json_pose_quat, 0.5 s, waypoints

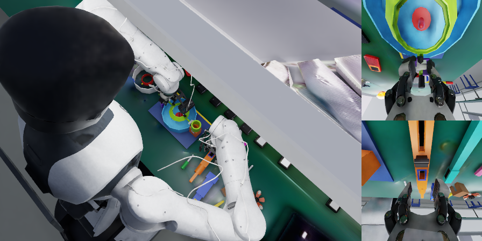R 319 -245 55, -14 -2 -99, 12 -99 1, 56. L 353 73 88, 0 9 -100, -100 0 0, 25. Camera 54 -318 1131, 24 25 -94, 71 -70 0
{"right": {"position": [0.319, -0.245, 0.055], "rotation": [0.008, 0.996, 0.058, -0.072], "gripper": 0.056}, "left": {"position": [0.353, 0.073, 0.088], "rotation": [0.030, -0.707, 0.705, 0.031], "gripper": 0.025}}

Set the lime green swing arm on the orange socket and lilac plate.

{"right": {"position": [0.319, -0.244, 0.054], "rotation": [0.006, 0.996, 0.057, -0.072]}, "left": {"position": [0.354, 0.072, 0.105], "rotation": [0.028, -0.706, 0.707, 0.030], "gripper": 0.036}}
